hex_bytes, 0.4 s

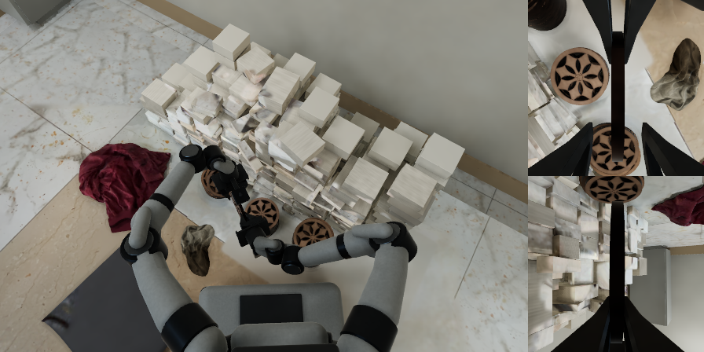R -51 1088 346, -39 47 79, -90 -1 -44, 9. L -80 1057 408, 13 95 -29, -90 -1 -44, 40. Camera 1382, 1 91 41, 100 -1 0

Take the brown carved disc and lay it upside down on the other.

800800800800800800FFF8037FF82A80581080FFFF
